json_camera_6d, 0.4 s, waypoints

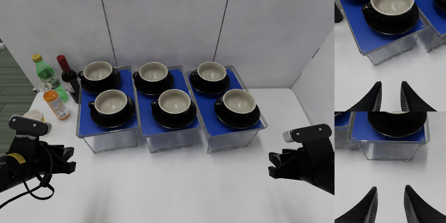R 274 107 518, -16 -6 99, 97 -17 15, 29. L -248 95 514, 19 -5 98, 96 21 -17, 21. Camera 732, 0 -61 -79
{"right": {"position": [0.274, 0.107, 0.518], "rotation": [-0.161, -0.983, -0.089, 0.974, -0.173, 0.146], "gripper": 0.029}, "left": {"position": [-0.248, 0.095, 0.514], "rotation": [0.200, -0.976, -0.090, 0.961, 0.213, -0.174], "gripper": 0.021}}

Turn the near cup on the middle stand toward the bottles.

{"right": {"position": [0.277, 0.106, 0.513], "rotation": [-0.172, -0.982, -0.084, 0.974, -0.182, 0.138], "gripper": 0.029}, "left": {"position": [-0.261, 0.102, 0.512], "rotation": [0.154, -0.985, -0.080, 0.978, 0.163, -0.127], "gripper": 0.022}}
